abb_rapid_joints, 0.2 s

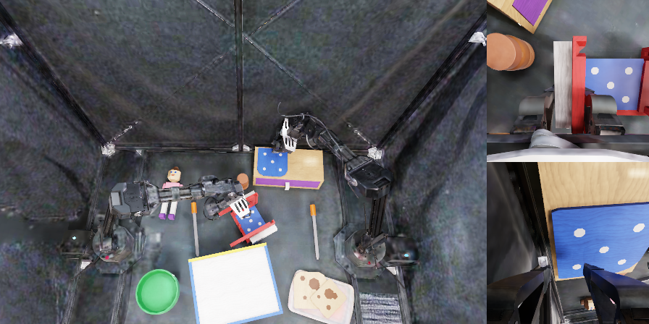R joints -59 23 -10 26 70 118, 381 -135 131, -9 42 -90, -99 5 13, 33. L joints 19 26 -4 4 58 165, 166 -5 59, 9 -14 -99, -86 -51 -1, 29. Camera -231 -23 1260, 43 1 -90, 2 -100 0
T_ROB_R: MoveAbsJ [-58.6,22.7,-10.1,25.7,69.9,117.6], vmax, fine, tool0;
T_ROB_R: g_MoveTo 33.4;
T_ROB_L: MoveAbsJ [19.1,26.1,-3.8,4.2,57.5,165.2], vmax, fine, tool0;
T_ROB_L: g_MoveTo 28.5;

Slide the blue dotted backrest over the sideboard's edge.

T_ROB_R: MoveAbsJ [-58.5,22.1,-10.1,25.5,69.2,116.7], vmax, fine, tool0;
T_ROB_R: g_MoveTo 34.5;
T_ROB_L: MoveAbsJ [19.1,26.3,-3.3,4.6,57.6,165.0], vmax, fine, tool0;
T_ROB_L: g_MoveTo 0.0;
